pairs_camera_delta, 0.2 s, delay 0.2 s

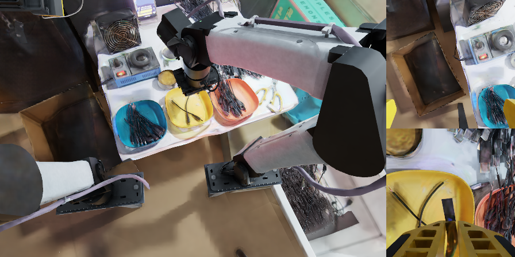R 9 -120 571, 0 9 100, 94 -35 3, 9. L -292 -201 335, -16 -9 98, 99 -7 15, 94. Camera 567, 8 -40 -92

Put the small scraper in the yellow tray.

R: position x=+8 y=+24 z=+27 rotation rx=+0.7 ry=+3.4 rz=+6.7 grip=-4 | L: position x=+0 y=+0 z=+0 rotation rx=+0.1 ry=+0.0 rz=+0.0
